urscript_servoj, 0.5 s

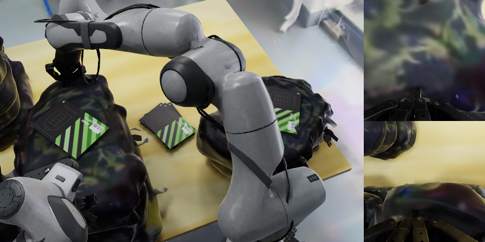R joints -21 43 28 -75 4 120 23, 763 -187 353, 10 36 -93, -42 -83 -37, 0. L joints -25 -24 -3 -161 -29 150 23, 364 31 356, 15 -33 -93, -49 -84 22, 0. Camera -77 119 1252, 41 -43 -81, -72 -69 0
servoj([-0.3617, 0.7448, 0.4801, -1.3161, 0.0718, 2.0979, 0.3943]) # right
rq_move(255) # right
servoj([-0.4310, -0.4248, -0.0594, -2.8092, -0.4985, 2.6212, 0.3957]) # left
rq_move(255) # left

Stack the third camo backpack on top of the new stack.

servoj([-0.4005, 0.6739, 0.5164, -1.3991, 0.1168, 2.0456, 0.3643]) # right
rq_move(254) # right
servoj([-0.4004, -0.4304, -0.0798, -2.7394, -0.4645, 2.5760, 0.3427]) # left
